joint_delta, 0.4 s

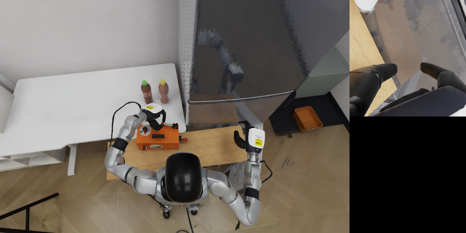R joints 48 -41 -33 -22 -13 -15 -13, 283 -313 221, 77 38 -51, 63 -35 69, 39, tips -19 96 190, -20 149 198, -18 101 111, -37 101 107, -57 105 101. L joints -37 59 -27 -2 7 -1 -46, 346 85 165, -23 -47 -85, 91 -41 -2, 15, tips 10 105 187, 11 135 191, 12 102 112, 31 108 109, 50 113 101. Camera -112 24 1120, 46 -1 -89, -3 -100 -1

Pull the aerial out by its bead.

R500500500500500500500506t500500500i500500500m500500500r500500500 L432481494434497615453485t500500500m500500500r500500500
